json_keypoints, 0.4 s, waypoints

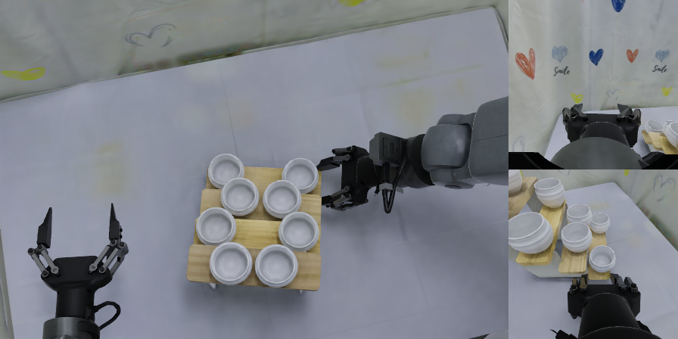R 405 -158 56, 15 54 -83, 96 -29 -1, 55. L 411 205 229, 95 -16 -26, -16 -99 1, 89. Camera 159 7 1227, 25 -6 -97, -22 -97 0
{"right": {"points": [387.4, -223.8, 154.9, 369.5, -147.8, 56.3, 441.2, -169.1, 55.3]}, "left": {"points": [296.4, 223.9, 259.7, 402.2, 151.2, 229.3, 419.5, 259.3, 228.2]}}

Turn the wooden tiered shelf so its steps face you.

{"right": {"points": [507.2, -211.5, 157.0, 483.7, -145.3, 58.3, 516.9, -141.8, 58.3]}}
